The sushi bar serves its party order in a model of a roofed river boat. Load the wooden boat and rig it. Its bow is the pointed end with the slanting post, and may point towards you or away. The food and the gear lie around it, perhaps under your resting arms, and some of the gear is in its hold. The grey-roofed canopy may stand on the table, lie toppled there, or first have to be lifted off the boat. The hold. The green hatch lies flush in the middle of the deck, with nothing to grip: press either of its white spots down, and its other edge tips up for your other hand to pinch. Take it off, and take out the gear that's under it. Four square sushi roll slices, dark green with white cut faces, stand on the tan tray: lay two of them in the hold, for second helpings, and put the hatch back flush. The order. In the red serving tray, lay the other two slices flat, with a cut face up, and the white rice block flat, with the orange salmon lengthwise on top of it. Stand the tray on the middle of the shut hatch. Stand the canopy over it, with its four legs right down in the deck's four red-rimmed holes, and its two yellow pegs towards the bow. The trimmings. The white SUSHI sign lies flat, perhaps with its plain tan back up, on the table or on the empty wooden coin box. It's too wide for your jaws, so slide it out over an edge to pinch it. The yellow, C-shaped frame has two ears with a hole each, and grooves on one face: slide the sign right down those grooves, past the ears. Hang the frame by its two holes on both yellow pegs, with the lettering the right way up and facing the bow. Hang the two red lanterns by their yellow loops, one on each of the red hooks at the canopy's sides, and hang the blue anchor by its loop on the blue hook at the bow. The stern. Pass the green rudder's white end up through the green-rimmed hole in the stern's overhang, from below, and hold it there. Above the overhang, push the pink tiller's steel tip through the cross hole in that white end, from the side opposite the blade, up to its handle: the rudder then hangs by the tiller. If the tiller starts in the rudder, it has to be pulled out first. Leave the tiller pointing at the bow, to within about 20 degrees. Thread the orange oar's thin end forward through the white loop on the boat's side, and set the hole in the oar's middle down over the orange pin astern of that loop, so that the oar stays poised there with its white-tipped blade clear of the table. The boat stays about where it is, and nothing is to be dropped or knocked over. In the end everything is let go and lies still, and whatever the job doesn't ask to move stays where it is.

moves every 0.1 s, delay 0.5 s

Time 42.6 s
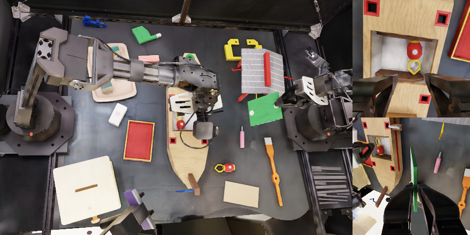C569 R599663322447585503585552504004 L541693323494600499598506516036

L497501501
L497500501
L497500500
L497500501
L496501501
L497500501
L498499501
L497511491500500501500
L496519485501499502500
L497523481
L497525482
L496525486
L495525491
L496520494
L496519495
L495518496
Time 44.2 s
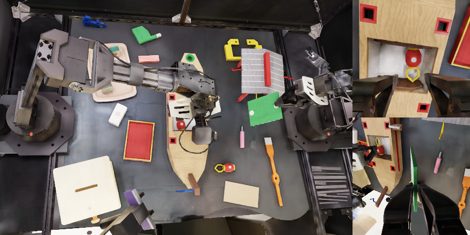C569 R599663322447585503585553504004 L540696319495600499598505517036

L495517496
L495517496
L496514496
L496512496
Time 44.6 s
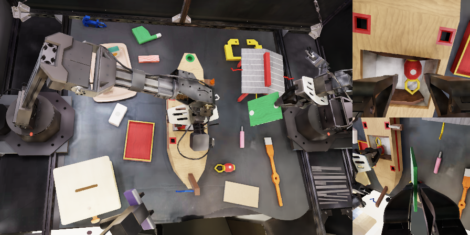C569 R599663322447585503585553504004 L540701317495600499598505517036

L496510497
L497508498
L497506499500499501500
L498505498
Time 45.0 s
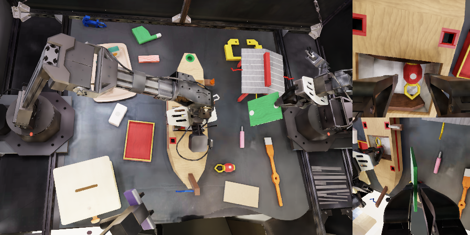C569 R599663322447585503585552504004 L540704316495600499598505517036

L497506498
L497505498500500502464
L497505498500500502464
L497505497500500502474
L498504498500499501474
L498505498500500502474
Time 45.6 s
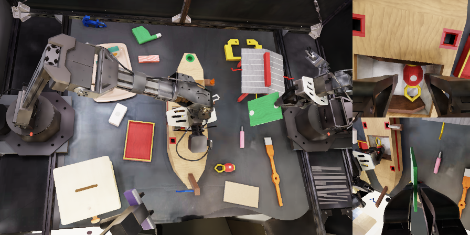C569 R599663322447585503585552504004 L540705316495600499598505517036

L498504498
L497504499
L499505498
L498505498
L499504498
L498505498
